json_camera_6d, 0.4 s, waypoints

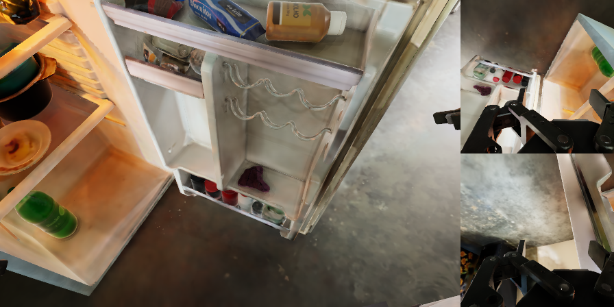R 416 -86 557, -33 0 94, -83 47 -29, 88. L -386 169 455, 17 25 95, -98 -7 19, 88. Camera 1218, 0 -54 -84
{"right": {"position": [0.416, -0.086, 0.557], "rotation": [0.446, 0.881, 0.157, -0.832, 0.473, -0.290], "gripper": 0.088}, "left": {"position": [-0.386, 0.169, 0.455], "rotation": [-0.112, 0.966, -0.232, -0.980, -0.068, 0.187], "gripper": 0.088}}

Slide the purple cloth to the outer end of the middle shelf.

{"right": {"position": [0.377, -0.081, 0.548], "rotation": [0.539, 0.729, 0.421, -0.590, 0.684, -0.430], "gripper": 0.088}, "left": {"position": [-0.249, 0.134, 0.554], "rotation": [-0.320, 0.907, -0.272, -0.907, -0.212, 0.364], "gripper": 0.088}}
